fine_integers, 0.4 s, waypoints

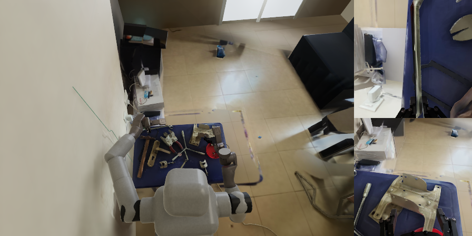R 468 -229 149, 80 13 -58, 16 -99 0, 70. L 618 218 28, 27 -5 -96, -96 -13 -26, 11. Camera -83 26 1348, 51 -2 -86, -6 -100 -2
46805,-22901,14926,-27237,-2215,-13993,7020,61813,21823,2822,-22367,19659,-3503,1092

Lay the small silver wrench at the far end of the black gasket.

46805,-22901,14926,-27237,-2215,-13993,7020,61791,21717,3447,-22387,19668,-3530,2640
